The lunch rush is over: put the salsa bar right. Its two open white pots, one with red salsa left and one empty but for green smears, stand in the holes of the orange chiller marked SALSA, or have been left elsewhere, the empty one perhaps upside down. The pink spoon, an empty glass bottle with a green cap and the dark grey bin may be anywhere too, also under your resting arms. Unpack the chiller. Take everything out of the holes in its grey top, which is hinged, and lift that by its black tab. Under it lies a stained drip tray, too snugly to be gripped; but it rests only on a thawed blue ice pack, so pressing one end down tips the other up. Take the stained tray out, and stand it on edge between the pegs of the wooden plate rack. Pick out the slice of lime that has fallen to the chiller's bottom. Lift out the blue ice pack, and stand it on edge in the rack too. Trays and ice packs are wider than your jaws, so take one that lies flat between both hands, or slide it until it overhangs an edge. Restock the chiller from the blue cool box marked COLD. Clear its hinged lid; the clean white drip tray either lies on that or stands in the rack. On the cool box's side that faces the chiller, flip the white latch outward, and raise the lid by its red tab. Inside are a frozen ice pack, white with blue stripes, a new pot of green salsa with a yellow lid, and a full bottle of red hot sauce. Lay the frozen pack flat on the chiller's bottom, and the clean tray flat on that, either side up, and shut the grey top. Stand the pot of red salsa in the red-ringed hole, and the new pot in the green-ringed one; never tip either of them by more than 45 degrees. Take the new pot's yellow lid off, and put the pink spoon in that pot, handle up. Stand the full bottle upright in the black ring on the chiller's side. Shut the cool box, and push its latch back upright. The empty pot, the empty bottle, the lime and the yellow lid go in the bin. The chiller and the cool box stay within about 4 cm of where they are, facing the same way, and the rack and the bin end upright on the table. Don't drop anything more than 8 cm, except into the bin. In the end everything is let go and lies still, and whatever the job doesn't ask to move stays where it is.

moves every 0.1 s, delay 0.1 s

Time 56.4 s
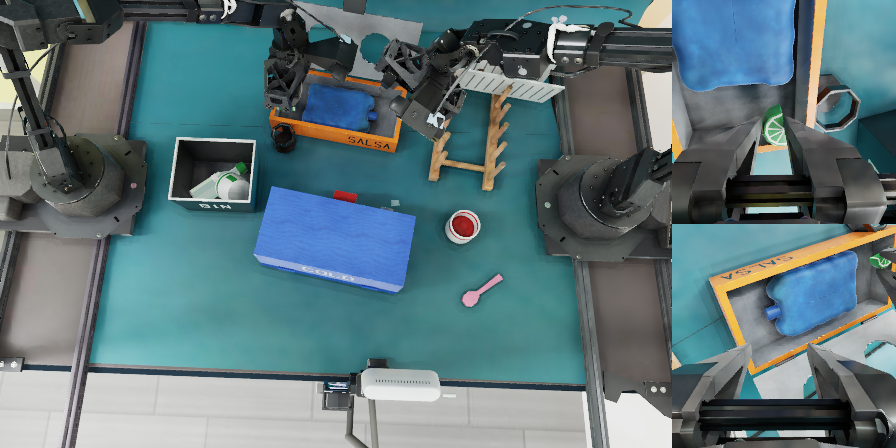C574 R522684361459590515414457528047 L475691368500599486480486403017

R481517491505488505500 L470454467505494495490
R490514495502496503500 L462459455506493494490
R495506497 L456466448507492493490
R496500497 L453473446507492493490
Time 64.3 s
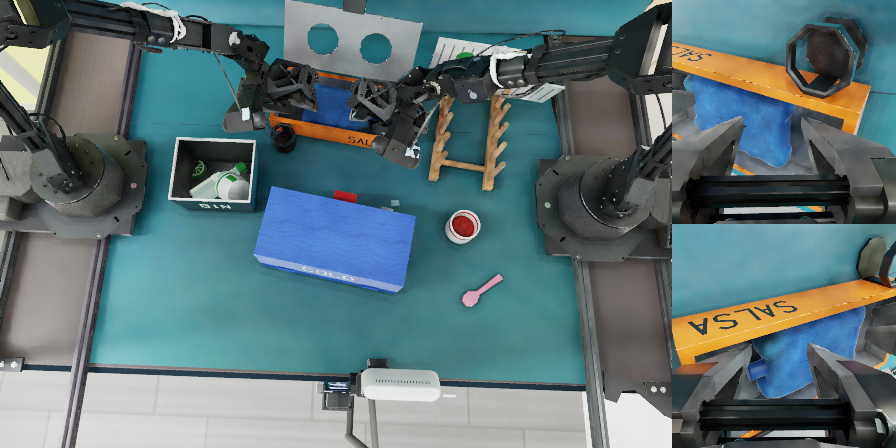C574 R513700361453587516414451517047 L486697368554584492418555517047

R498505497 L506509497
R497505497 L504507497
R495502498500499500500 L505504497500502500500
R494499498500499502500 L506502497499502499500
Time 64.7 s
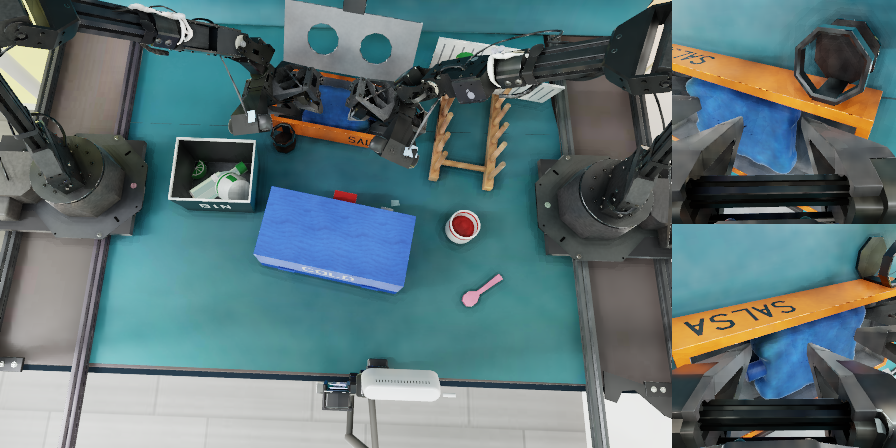C574 R512700361453587516414451517047 L487698368554584492418555517047

R493496497500499503500 L508497497499501497500
R491492498500500504500 L509493496499501497500
R491490498500500504500 L509492497499500496500
R490487498500500505500 L510489497499500496500
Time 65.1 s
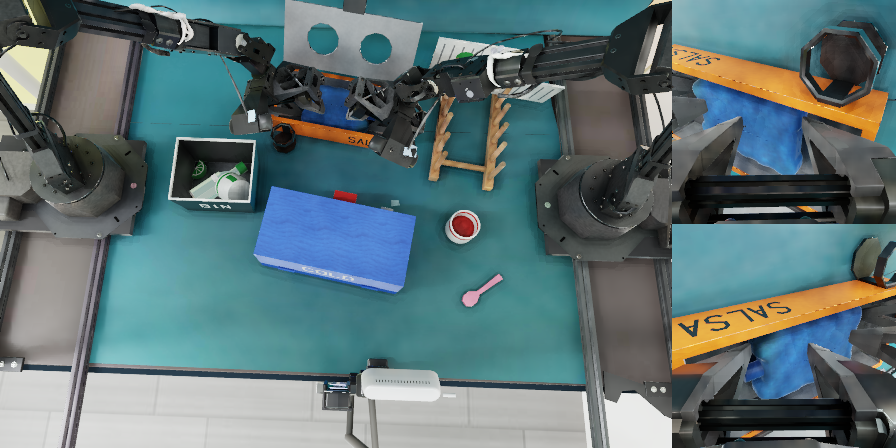C574 R511700361452586515415450517048 L488698368556582490419557517048

R491488498501499505500 L510490497500500496500
R491488498501499504500 L509492496500501497500
R491488498501500504500 L510491496500501497500
R492488498502499504500 L509492495
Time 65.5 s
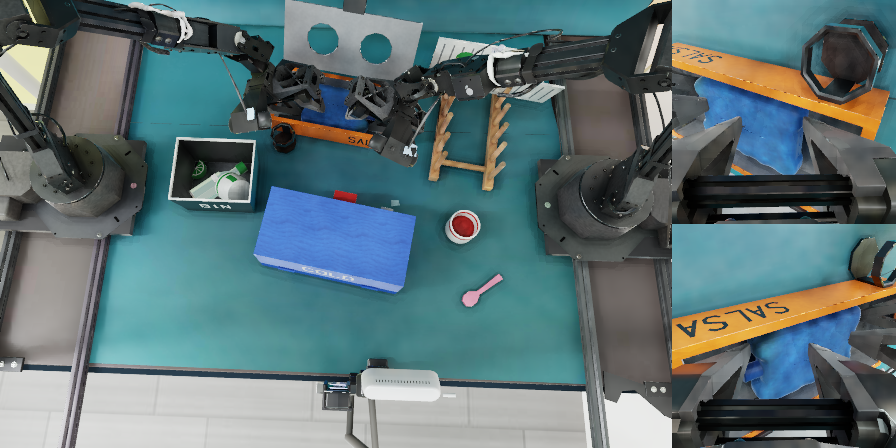C574 R511699361451586515416449517049 L488697368557582490420557516049

R491488498502499504500 L510492496
R491488498502499504500 L509492496
R491488498502499504500 L510492497
R491489498501500504500 L510492497501500497500
R492489498501500504500 L509491496501501497500
R491480503502500504500 L511483501501501497500
R490471508502499505500 L513475506501500496500
R491464511502499505500 L513468509501500496500
R491459513502500505500 L513466510501500496500
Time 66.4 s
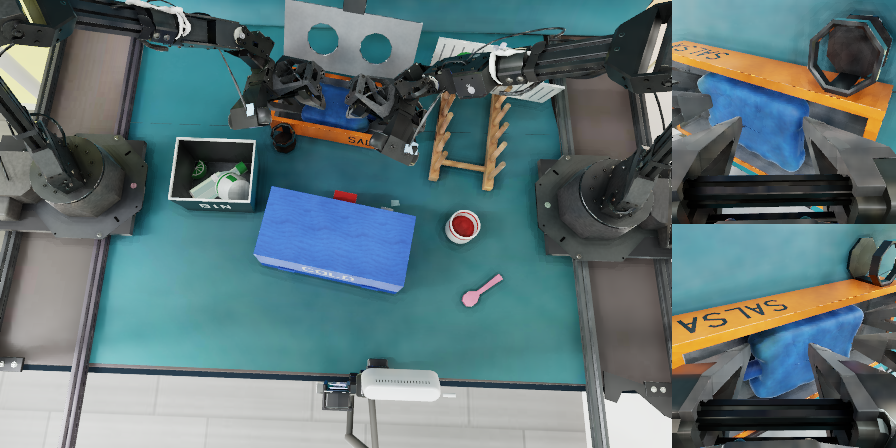C574 R512697362451586514415450517049 L489693370557581489420558516049

R491459516503501505500 L513467510501500497500
R491460518503501505500 L513468511502500497500
R491463522503500505500 L514472514502501497500
R492466524502501505500 L514475516
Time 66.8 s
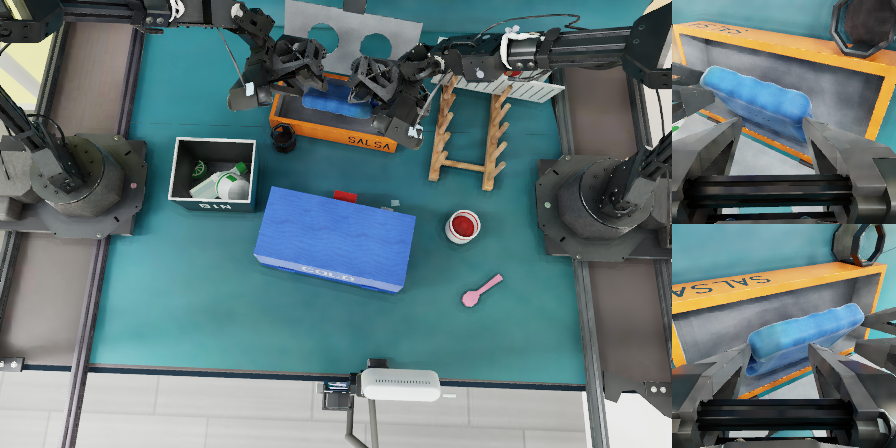C574 R512690366452587514415450517049 L490686374557581490420558516049

R492470526502500505500 L515480518500501498500
R493473528502500506500 L514485519
R495480526502500505500 L513493517
R499489523 L507500518
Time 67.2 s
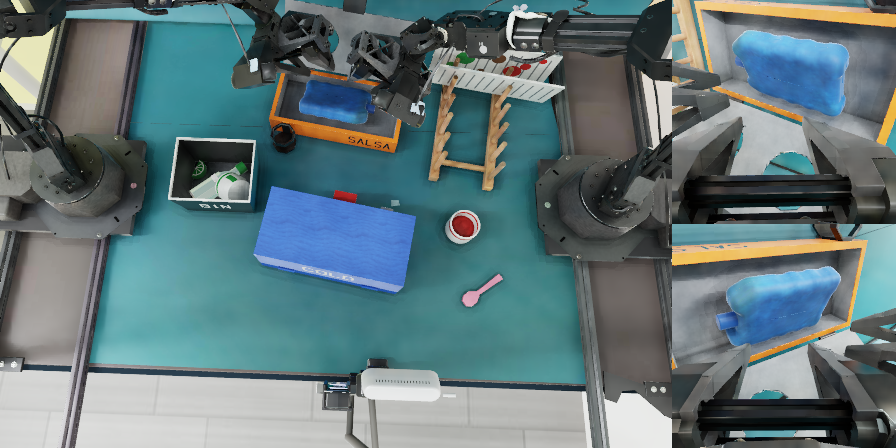C574 R512684374449585515416447516048 L494680380559580489422560517048

R499493516 L505502514
R499497510 L504503509
R498498506 L504502504
R498497505 L504501503
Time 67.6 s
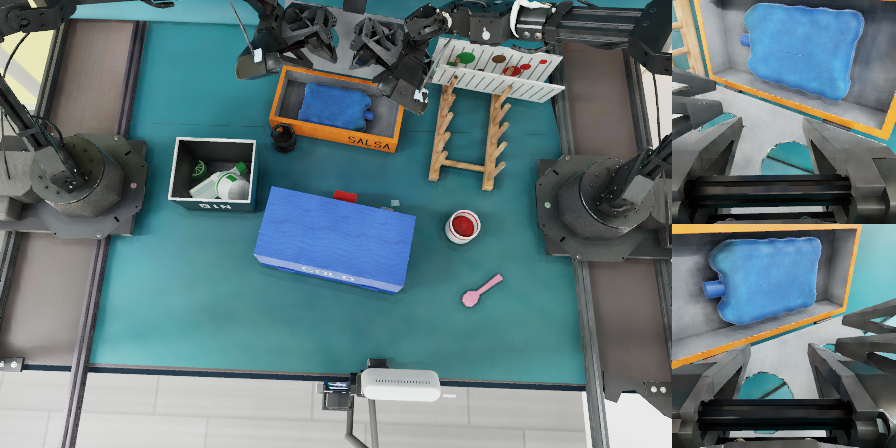C574 R512683377449584515417446516048 L494681383559580489421559517048

R499498505 L503500503
R500498504 L501501503
R503502504 L498504503
R506504502 L494507503
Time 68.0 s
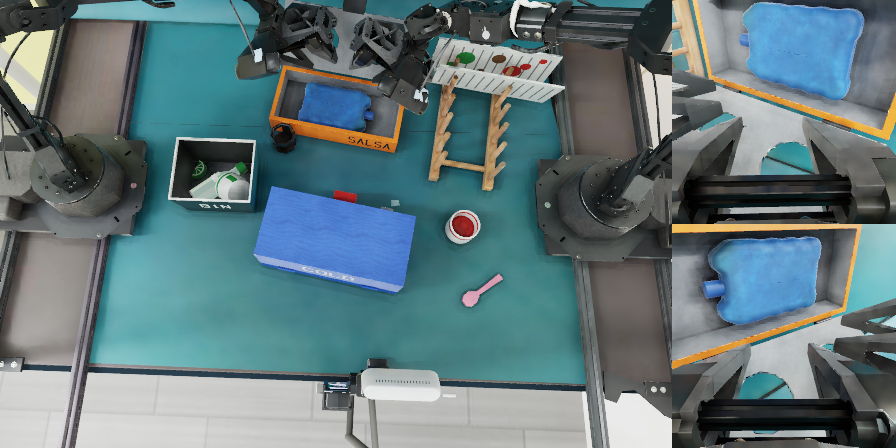C574 R512683377448584515417446516048 L494681383559580489422560517048

R510507500 L491509502
R513507500 L488510501
R514502499 L487506501
R513496499 L487501501
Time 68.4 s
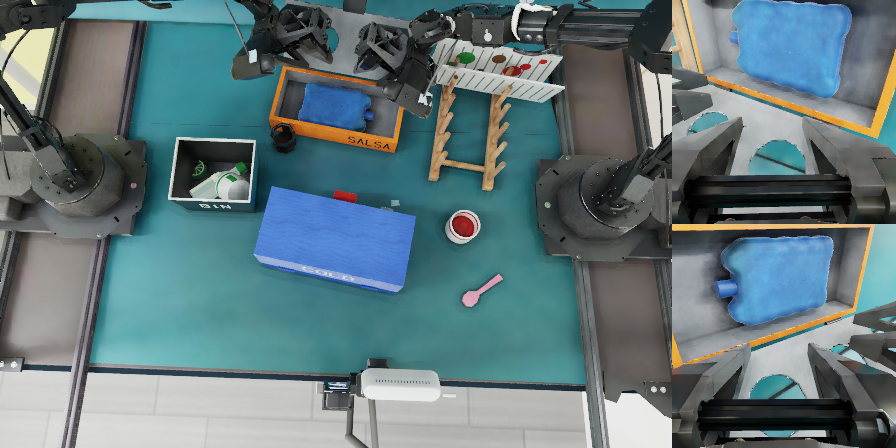C574 R516686377449585515417447516048 L491684385559580489422560517048

R513488498 L486490500
R512482498501500501500 L486482498
R508480497500502501500 L485480492499497500500
R504480498499505500500 L484482489497493500500
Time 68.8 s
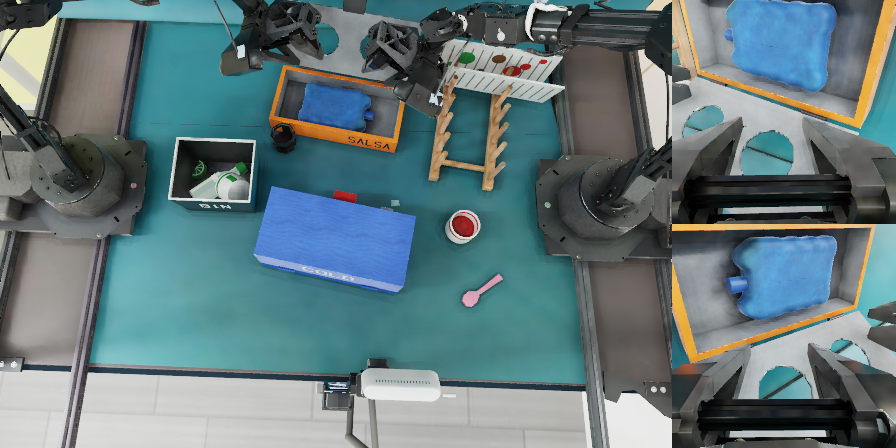C574 R518682376448584516417446516048 L486679385559580490422560516048

R498482499495512499500 L483485484494483500500
R493482501493518498500 L483489482491475500500
R488483501489528496500 L485492481490470500500
R486485502487535494500 L487494479489468499500
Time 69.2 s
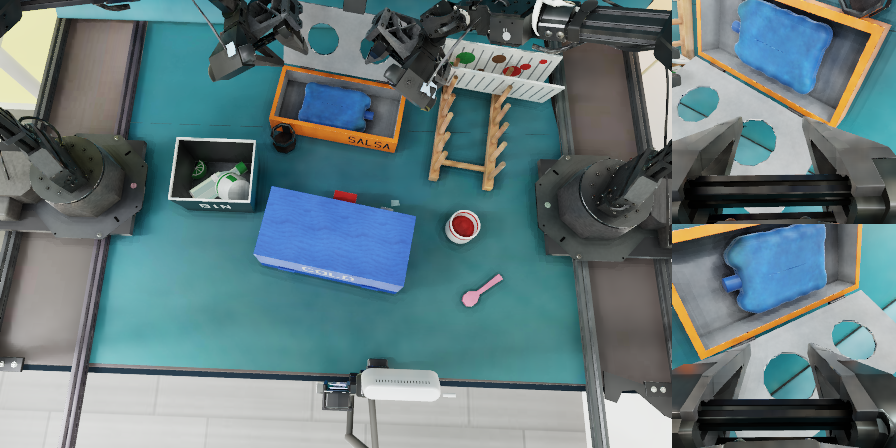C574 R519678377455587518424452543048 L479675381561579499421560486048

R486490503486537493500 L488494479489466499500
R486493504486536492500 L488495480488464499500
R486494505485536493500 L487496480488462499500
R486494505485536493500 L487496481488461500500
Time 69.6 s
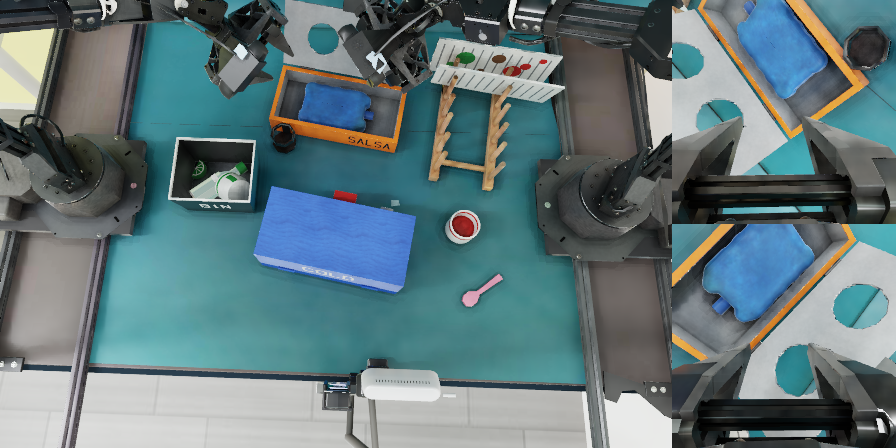C574 R516677377472594517453471583048 L472673373558580514441553440048

R487494504485538492500 L487496482488460500500
R488494501484539492500 L486496483487460500500
R489496499486534493500 L485497484487459501500
R491497499487529494500 L484497485487459501500
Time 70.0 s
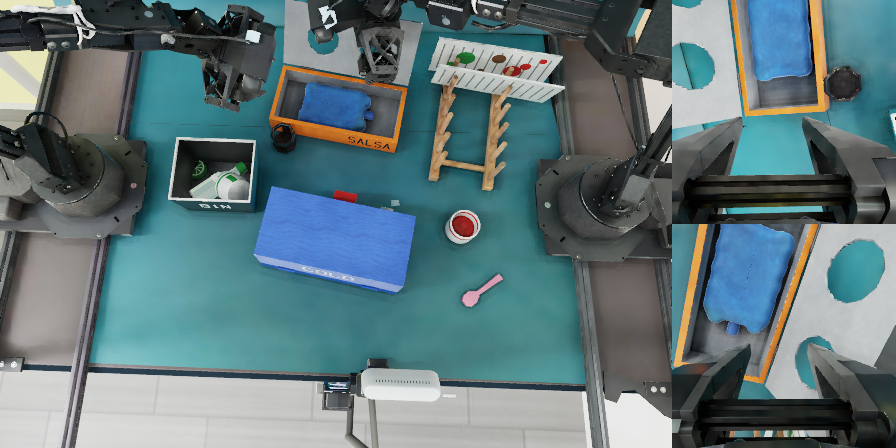C574 R513676378487599507498493600048 L466671365546584527486537408048

R493499498491521495500 L484497485488460501500
R495501499494514497500 L485495486488460501500
R496502501497507499500 L487493486488461500500
R495503501 L488492486489463500500
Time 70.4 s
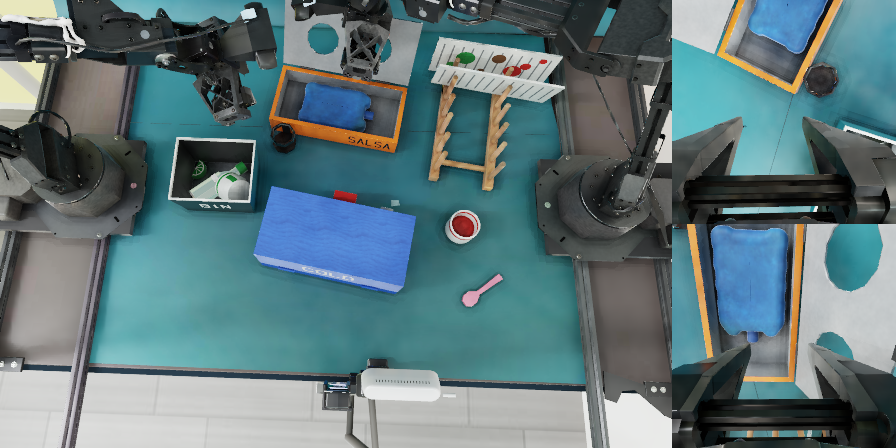C574 R511678376493600499518502598048 L460671357528591530537518409048

R496500502 L487492485489465500500
R496498503 L487491485490467500500
R497496502 L488492485491470500500
R497494502 L489494485491472500500
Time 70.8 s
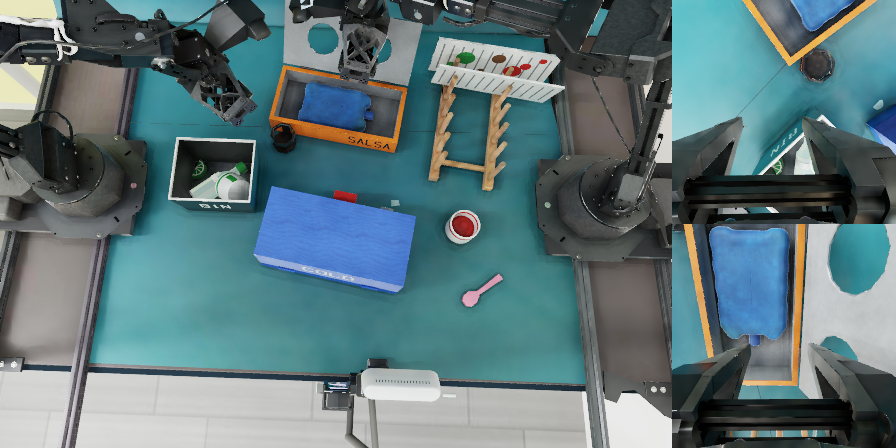C574 R511680376493600498518503598048 L455669352516595526571508429048

R497494502 L494495488494481500500
R497494503 L496496492497488500500
R498495502 L500497496499495500500
R499496501 L503498499
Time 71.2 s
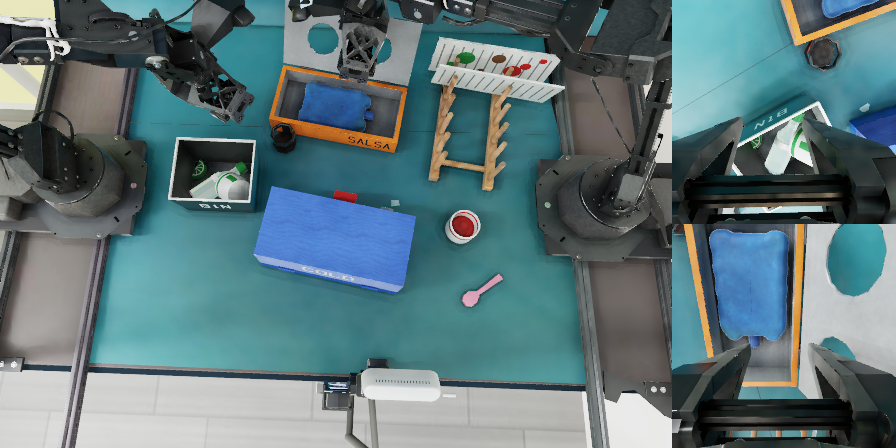C574 R511679376492600499519503598048 L452667347509597521586503449048

R500497501 L504498500
R500497501 L505497500
R500497501 L504498500
R500497500 L504498500
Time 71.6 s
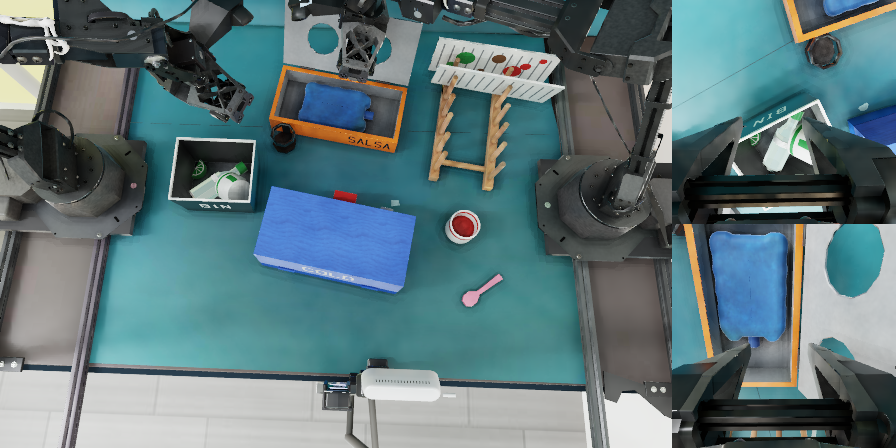C574 R510679377492600499519503598048 L453667347509597521586502450048

R500498500 L503499501
R500498500 L503500500
L502501501
R500498500
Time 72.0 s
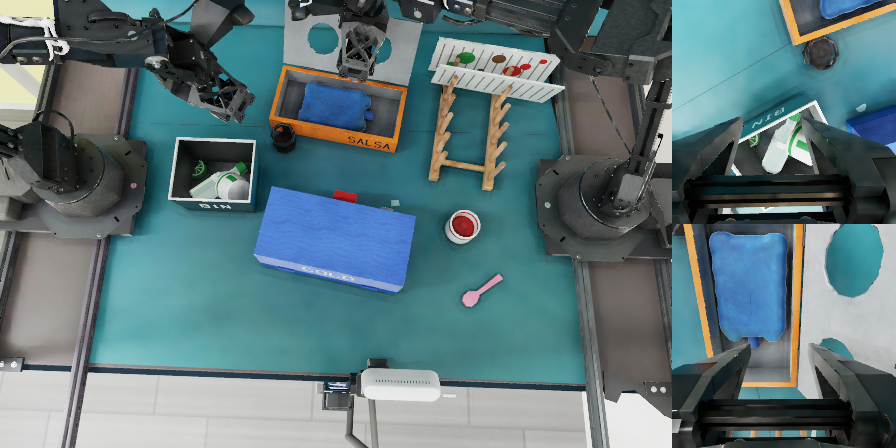C574 R510679377492600499519502598048 L453666347510597522586503449048

hold
hold
hold
hold
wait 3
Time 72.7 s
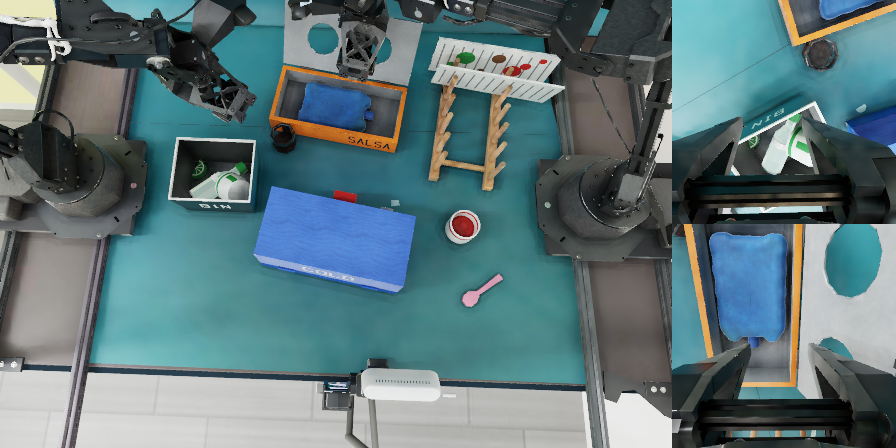C574 R510679377492600499519502598048 L453666347510597522586503449048

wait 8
R505502494502494500500 L501502501502505501500
R508504489504487501500 L501505502503511501500
R510506485509475503500 L506508505507523502500
R509508481512466504500 L507511506509531502500
